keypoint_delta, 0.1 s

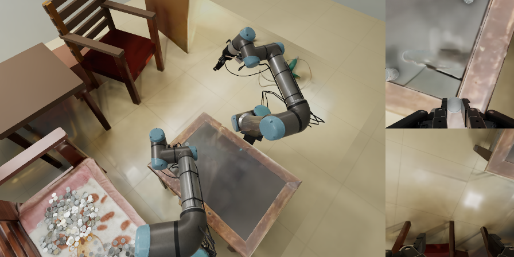R 153 946 1012, -43 88 22, -43 1 -90, 88. L -169 1196 475, 1 100 -1, -39 0 -92, 23. Camera 1373, 0 87 50, 100 0 0

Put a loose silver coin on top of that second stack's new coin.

L553506569508500524488500482
